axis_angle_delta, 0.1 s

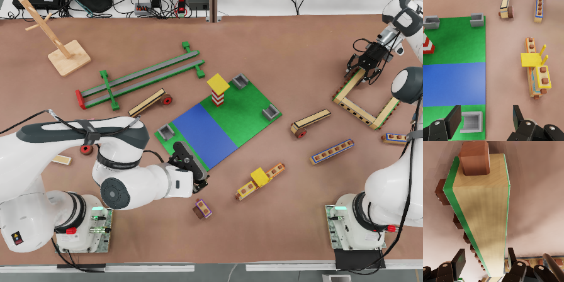R 590 -633 28, -52 48 -71, -70 -72 2, 62. L 122 60 223, 34 -47 -82, -81 -58 0, 70. Camera -87 15 1036, 35 1 -94, -1 -100 -1

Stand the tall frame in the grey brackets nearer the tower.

right position: -1.2 0.7 0.2; rotation: 0.71 -0.55 0.44 0.8; gripper: 6.2
left position: 0.0 0.0 0.0; gripper: 7.0
